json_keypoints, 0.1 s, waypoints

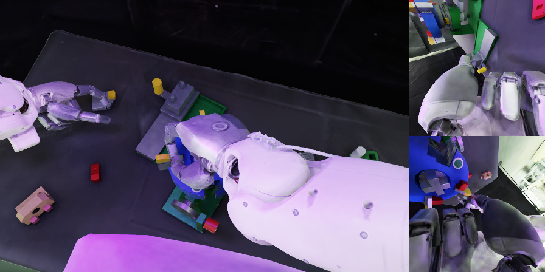R 363 104 252, -11 50 -86, -98 -22 0, 0, tips -36 -92 188, -35 -95 191, -21 -75 99, -2 -79 92, 15 -87 82. L 468 305 112, -3 -78 -63, 70 43 -57, 69, tips -57 59 200, -56 140 201, -20 75 102, 0 77 96, 19 83 84. Camera 187 3 796, 38 9 -92, 24 -97 0
{"right": {"points": [376.1, 43.6, 355.3, 372.7, 105.9, 252.3, 353.2, 101.6, 252.3], "thumb": [-35.6, -92.5, 188.2], "index": [-35.3, -95.1, 191.5], "middle": [-21.0, -75.3, 98.9], "ring": [-2.2, -78.8, 92.5], "little": [14.8, -87.0, 81.6]}, "left": {"points": [472.1, 398.1, 187.1, 499.4, 323.9, 86.4, 437.2, 285.3, 137.6], "thumb": [-56.6, 58.8, 200.5], "index": [-55.9, 140.5, 200.9], "middle": [-19.7, 74.7, 102.0], "ring": [0.4, 76.5, 95.6], "little": [18.7, 83.1, 84.4]}}

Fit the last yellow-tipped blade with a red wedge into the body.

{"right": {"points": [374.4, 43.0, 355.0, 371.9, 106.0, 252.4, 352.4, 101.7, 252.2], "thumb": [-35.6, -92.4, 188.3], "index": [-35.3, -94.9, 191.4], "little": [14.7, -87.1, 81.6]}, "left": {"points": [483.4, 411.4, 180.2, 514.8, 341.4, 77.3, 447.5, 301.3, 124.6], "thumb": [-56.5, 59.0, 200.5], "index": [-55.3, 139.2, 201.0], "middle": [-19.8, 74.8, 101.9], "ring": [0.3, 76.7, 95.5]}}
